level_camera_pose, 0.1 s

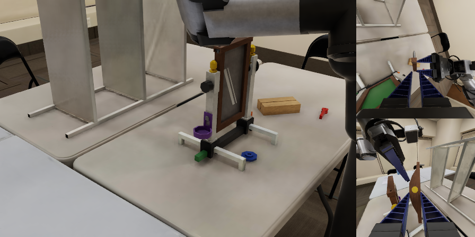R 205 290 1221, -92 3 -40, -40 2 92, 30. L 184 255 1190, 23 70 68, 75 -57 33, 21. Camera 640, 0 45 89, 100 0 0
R551573555408503460460502592030 L546564547523570568575443533021

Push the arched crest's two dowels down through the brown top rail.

R551573555408503460460502592000 L547567550524570568575442533028
